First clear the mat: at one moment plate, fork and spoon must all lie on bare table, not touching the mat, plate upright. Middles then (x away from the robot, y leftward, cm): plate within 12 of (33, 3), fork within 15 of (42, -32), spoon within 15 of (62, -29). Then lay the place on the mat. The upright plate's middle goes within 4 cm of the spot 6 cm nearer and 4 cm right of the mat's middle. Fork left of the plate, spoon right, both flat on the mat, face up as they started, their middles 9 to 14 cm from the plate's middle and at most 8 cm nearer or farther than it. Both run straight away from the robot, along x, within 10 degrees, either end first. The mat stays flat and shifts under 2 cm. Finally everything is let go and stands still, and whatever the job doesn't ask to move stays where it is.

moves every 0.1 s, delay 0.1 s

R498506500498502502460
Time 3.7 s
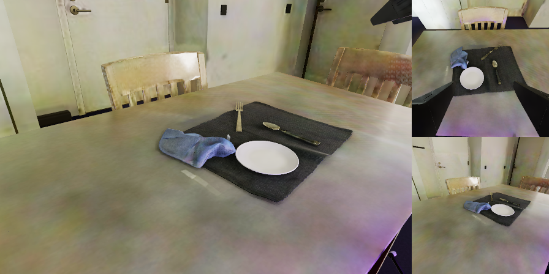C527 R570504365449566555575502567087

R497512501495505504460
R497515501493506506460
R497513501494505506480
R496513501494505505500
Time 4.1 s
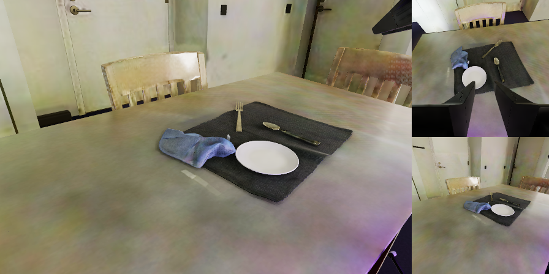C527 R569509365449567554579511560030

R496514501494506505500
R496515501494506506500
R496515501494505505500
R496513501494506505500
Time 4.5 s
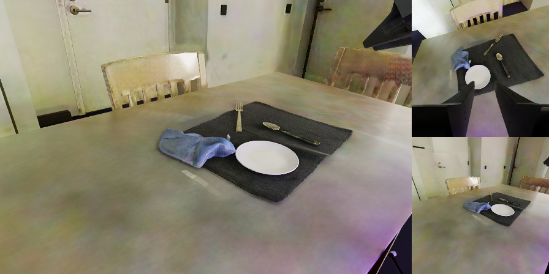C527 R568514366449568553582521553029

R496514501494506505500
R496515501494506505500
R497514501494505505500
R497513501494505505500
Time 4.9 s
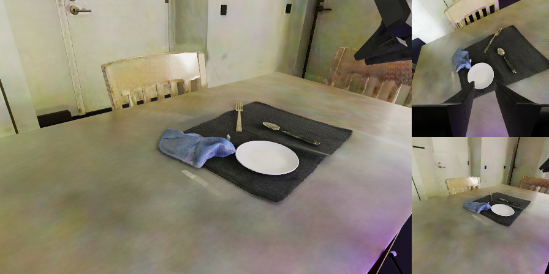C527 R566519366449568552584530545029

R496514501493506505500
R496515501493506505500
R496514501494506505500
R496513501495506505500
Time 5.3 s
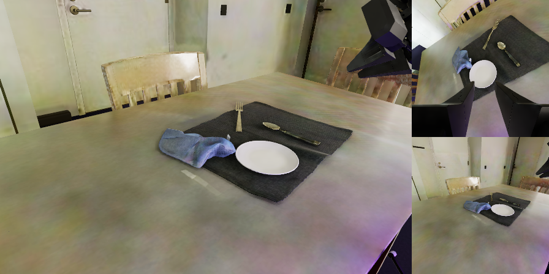C527 R565525366448570550586539534029

R496514501494506505500
R497515501493506505500
R497512501494505505500
R496513501495505504500
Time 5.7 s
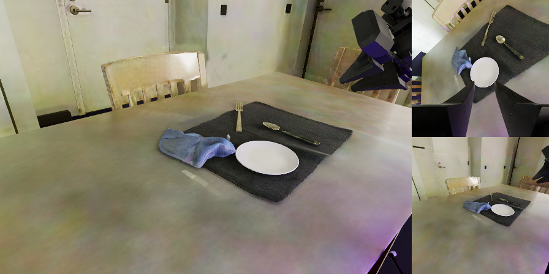C527 R564531367448570549585547523029

R495513501495506505500
R497515501494507505500
R497514501493506504500
R496514501494506504500
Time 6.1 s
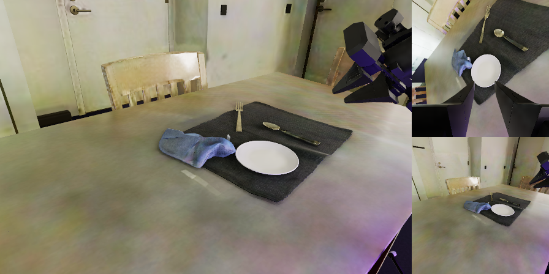C527 R562536367448571548584553512029

R496514501494506505500
R496515501493506505500
R496514500494506504500
R496513501494506505500
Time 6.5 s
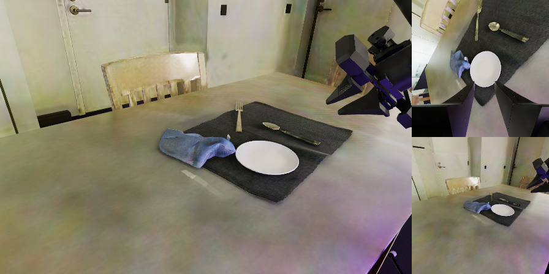C527 R561542367448572546581559499029

R496514500494506505500
R497514502494506505500
R497514501494506504500
R496513501494506504500
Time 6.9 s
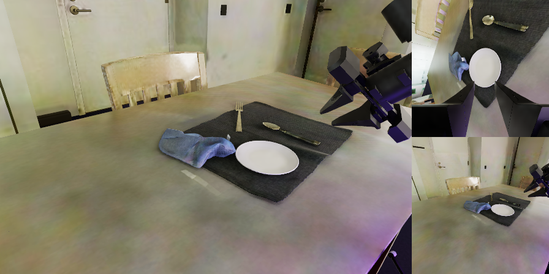C527 R559548368448572545576563487029

R496514501494506504500
R495515501493506504500
R497513501494506504500
R497512500495506504500
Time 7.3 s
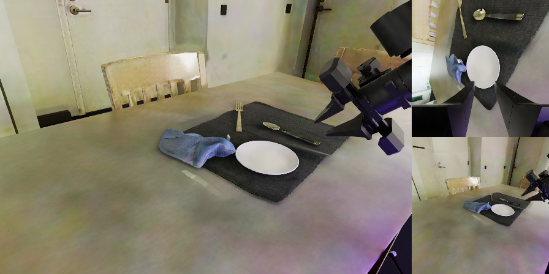C527 R558553368448573544571566475029

R497512500495505503500
R497511500495505503500
R498509501496504503500
R498509501496504503500
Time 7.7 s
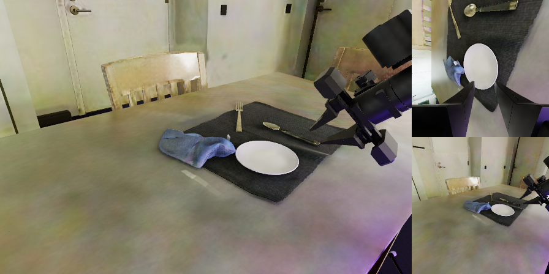C527 R557557368448574543566567466029

R498508501497503502500
R498507499497503501500
R498506500498502501500
R498505500498502502500
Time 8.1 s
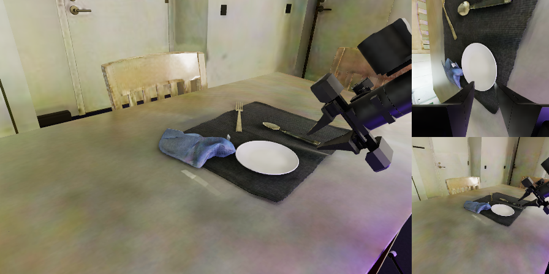C527 R556560368448574542563567461029

R499506500
R499505500
R498504501499501501500
R499505500
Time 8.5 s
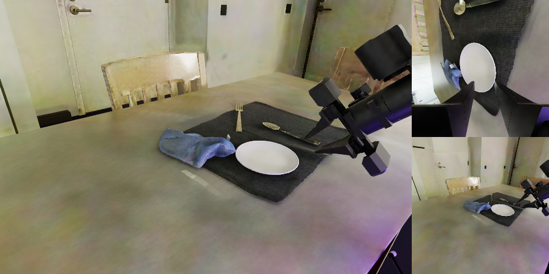C527 R556562368448574542562567459029

R499505500498502501500
R499505500
R499504500
R499504501499501501500
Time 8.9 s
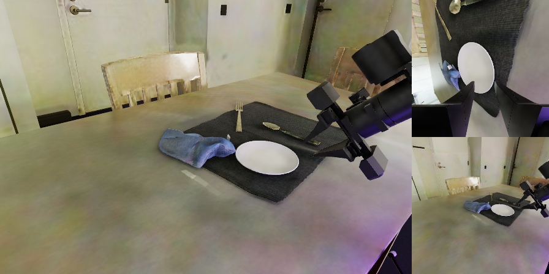C527 R555564368448574542560567456029

R499504500
R499505500498502501500
R499504500
R500502500
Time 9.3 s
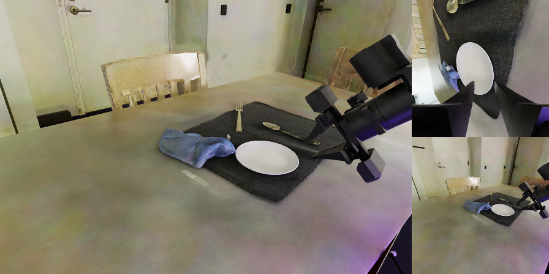C527 R555566368448575541558567453029

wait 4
R499502500
R497503501
R498504501
R498503501
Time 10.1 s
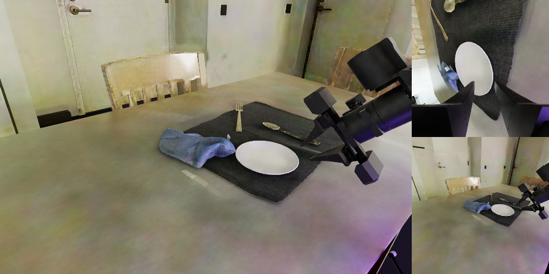C527 R554567368448575541558567453029

R498504501
R497504500
R497504500
R498504501
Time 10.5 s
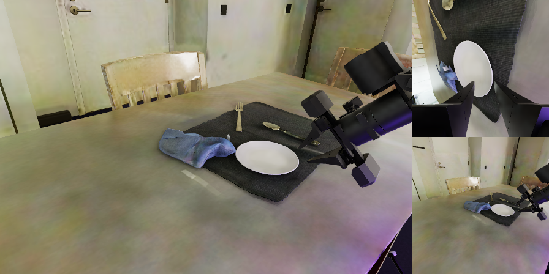C527 R553568368447575541559567454029

R498503501
R498504501
R498503501
R498503501
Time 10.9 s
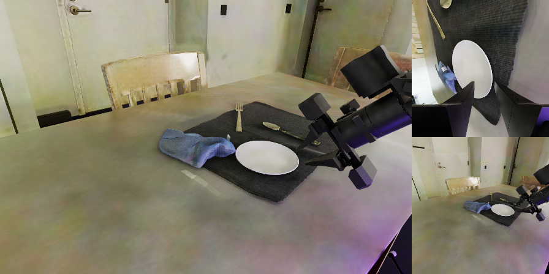C527 R553570369447575541559567454029

R498503501
R498503501
R497503501
R498504501
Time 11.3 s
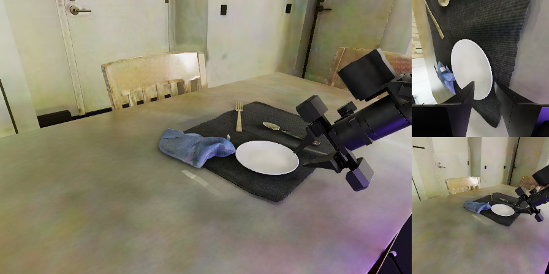C527 R552571369447575541559567454029

R498503501
R498503502
R497504501
R498503501
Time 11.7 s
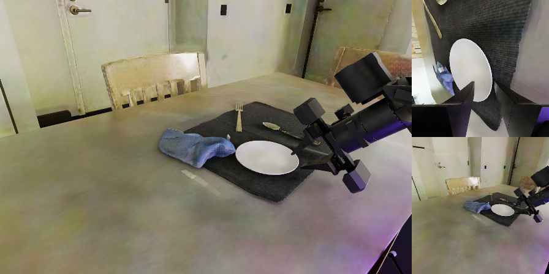C527 R551573369447575541559567454029

R498503502
R497503503
R498504502
R498503502
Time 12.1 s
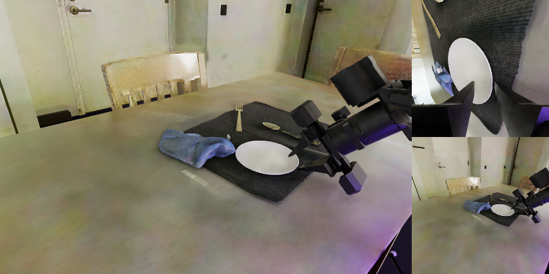C527 R550574370447575541559567454029

R498501502
R498502502
R498502502
R498503502
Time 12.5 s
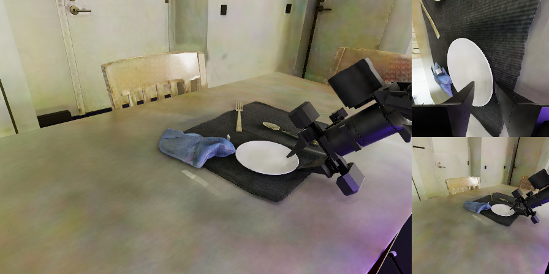C527 R549575371447575541559567454029

R497502502
R498503502
R499503503
R500500500
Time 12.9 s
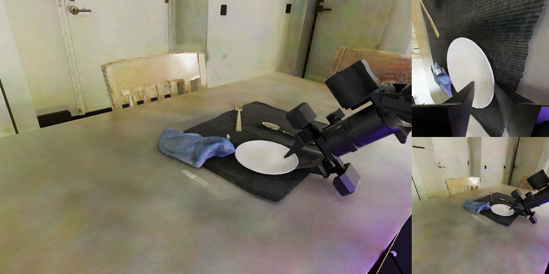C527 R548576372447574541558567454029

R500500500
hold
hold
hold
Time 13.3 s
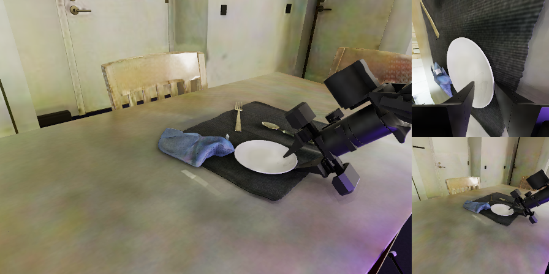C527 R548576372447574541558567454029

R500501500500500500470
R500500500500500500470
R500499500500500500485
R500499500500500500494
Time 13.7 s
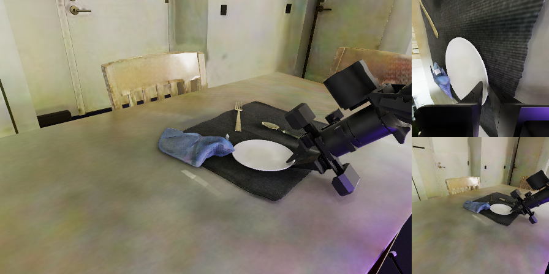C527 R548576372447575541559567454006

R500501500500500500494
R500501500500500500494
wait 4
R499484501
R498469502
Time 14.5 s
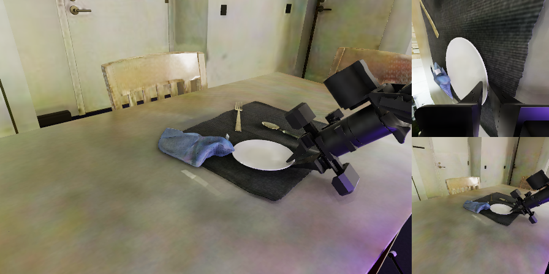C527 R548574372448575541559566454006

R497451503
R498445502501499500500
R513453490501497500500
R529465480
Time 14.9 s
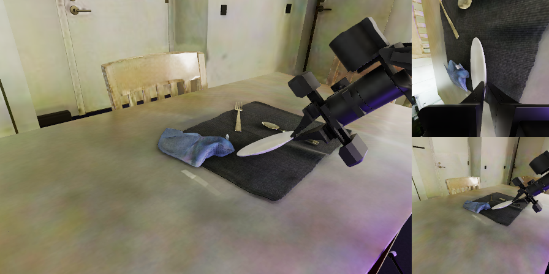C527 R549555371447575540559566454002

R527484481
R518495489
R512499492500499501498
R512498492
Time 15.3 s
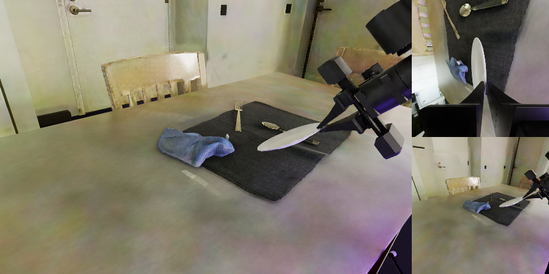C527 R558552365447575539560566455002

R512499492
R511499492
R511499492
R510499493501499500498
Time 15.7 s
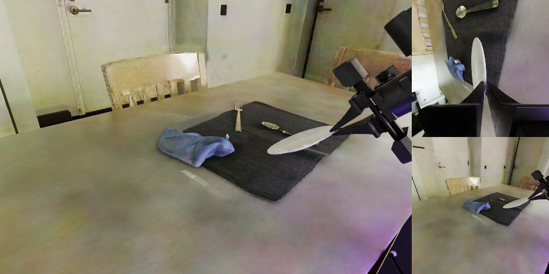C527 R562552362446575539560566455002

R510498493
R511498493
R512498492
R513499492
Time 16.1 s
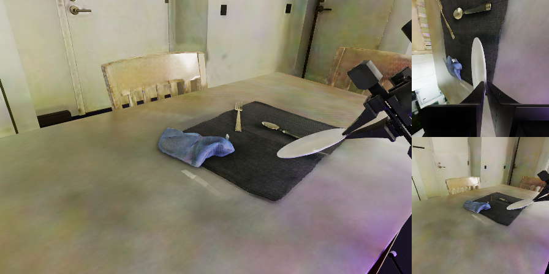C527 R567552359446575539560567455002

R512498492
R511499492
R512499492
R511499493
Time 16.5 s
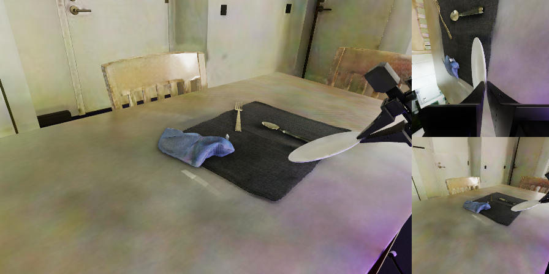C527 R572552356446575539560567455002

R510500494
R510502493
R511503492
R512503492
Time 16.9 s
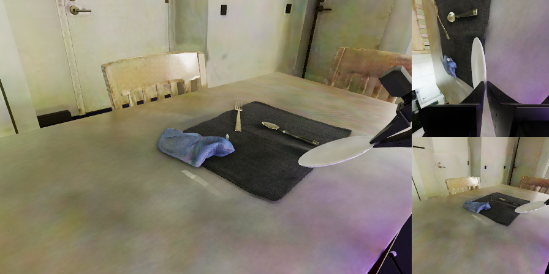C527 R577553353446575539560567455002

R511503493
R511504492
R512504492
R509502494
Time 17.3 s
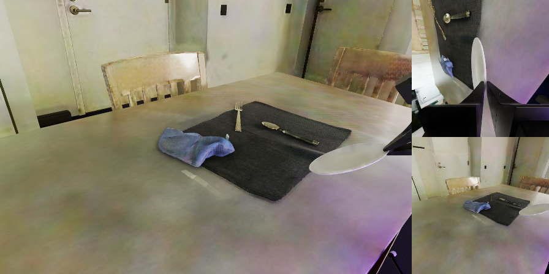C527 R581554350446574539559567455002

R506506496
R504509497
R504513497
R504512498
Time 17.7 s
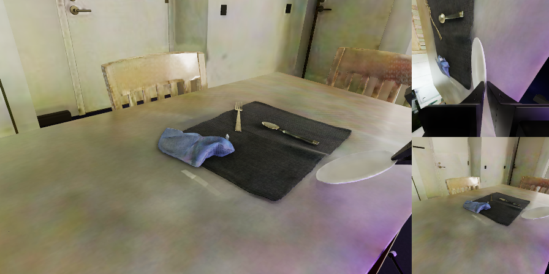C527 R584558348446574539560567455002

R503512498
R503513498
R504513498
R503511498
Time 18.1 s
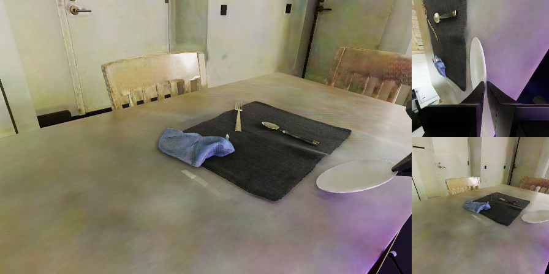C527 R585563347445574539559568456002

R502510498
R502509499
R502509499
R501509499
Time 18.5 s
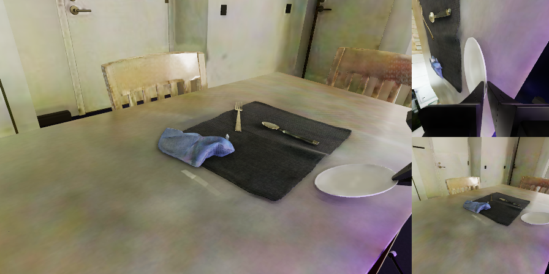C527 R586567346445574539559568456002

R501508499
R501507500
R501507500
R501506499
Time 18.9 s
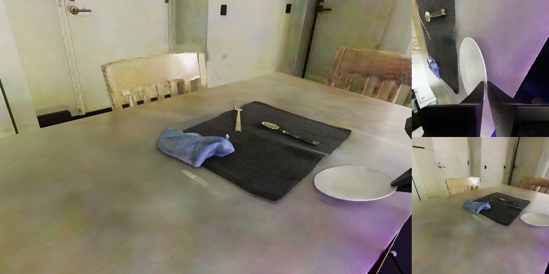C527 R587570346445574539559568456003

R500505499
R501505499
R501505500
R501504500
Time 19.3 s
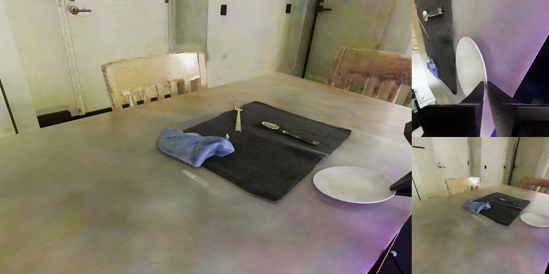C527 R587571346445573540559568456003

R501505500
R500505500
R501505499
R501504499
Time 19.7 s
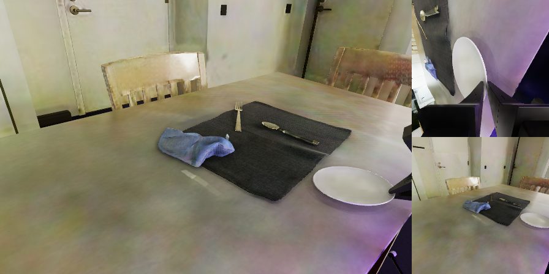C527 R587573346445573540559568456003

R500504499
R501505500
R501504499
hold
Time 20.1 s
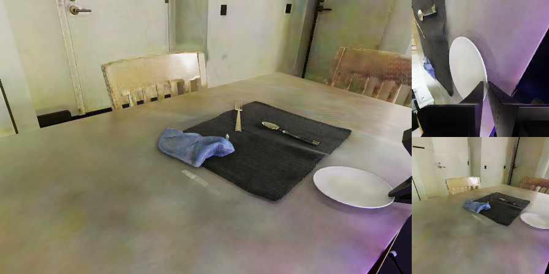C527 R587575345445573540559568456004

hold
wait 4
R500500500500500500526
R501500501500500499526
R500501500500500499522
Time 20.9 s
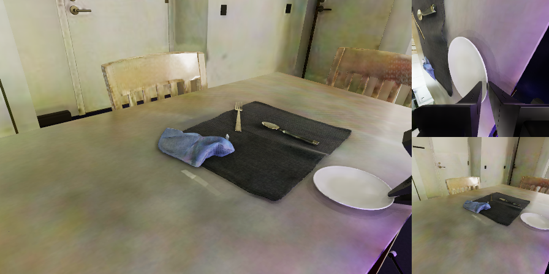C527 R588575345445574539559567456029

hold
R499499501
hold
hold
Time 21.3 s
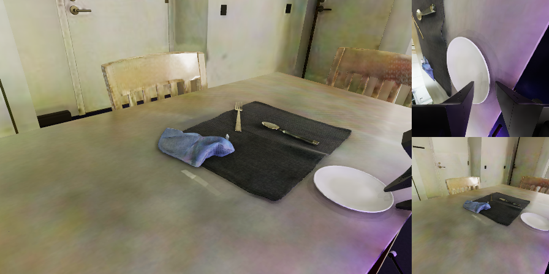C527 R587575345446574540560567456031

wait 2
R506488500
R511475500502501499500
R507480505503499496500
R499491509504496494500
R495494514505494495500
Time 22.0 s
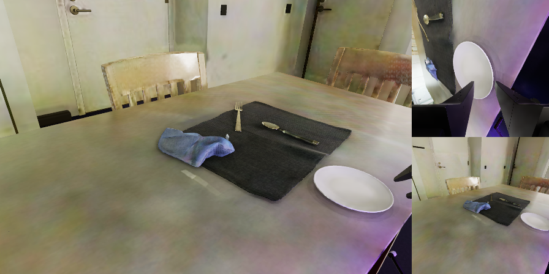C527 R589568347448575541563566459031

R495495514504494495500
R496496512503496495500
R495497511503495495500
R494498512504494495500
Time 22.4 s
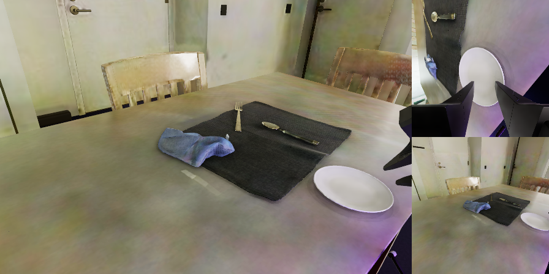C527 R588567352450576541570564467031

R494498513504494495500
R494498513504494495500
R496498510503496496500
R496500510503495495500
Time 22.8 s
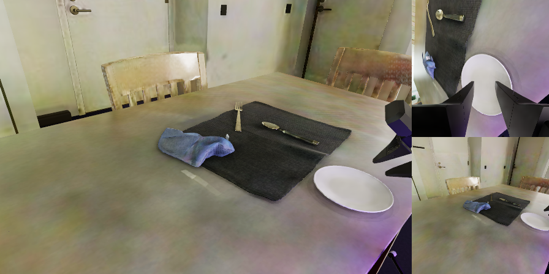C527 R585566357451577541576561477031

R495500512503495495500
R494499514503494495500
R494499514504494495500
R495499512503495496500
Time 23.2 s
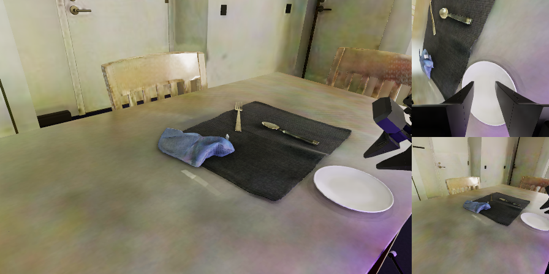C527 R583566362453579540581556485031

R496499511503495495500
R494499512503494495500
R494500513504493495500
R494500513503493495500
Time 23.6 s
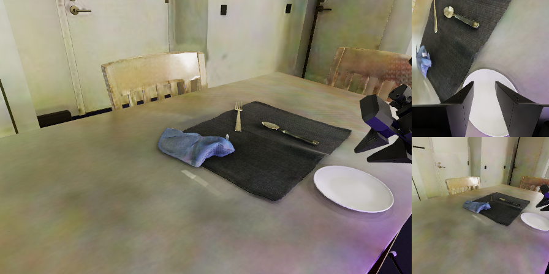C527 R581566366455580540585552493031

R496500509502495496500
R496499510503495496500
R495501511503494495500
R494500514503493495500
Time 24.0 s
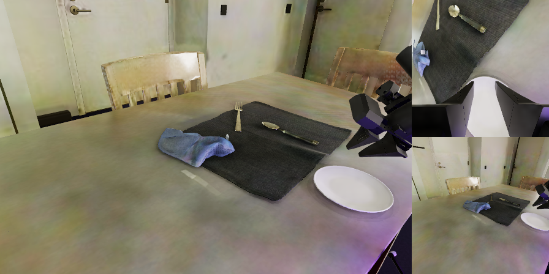C527 R579566371456581539589546504031

R494500514503493495500
R495500510502495496500
R495499510502495496500
R495500512503494496500
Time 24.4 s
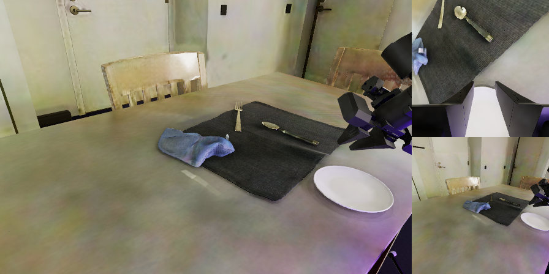C527 R577566376457582538590541512031

R494500514503493495500
R494500514503493495500
R496500510502495496500
R496501509502495496500
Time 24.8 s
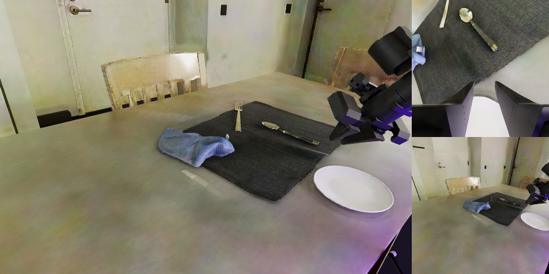C527 R575565381459583537591536522031

R496501511503494496500
R495500513503493495500
R494500514503492495500
R496500510502495496500
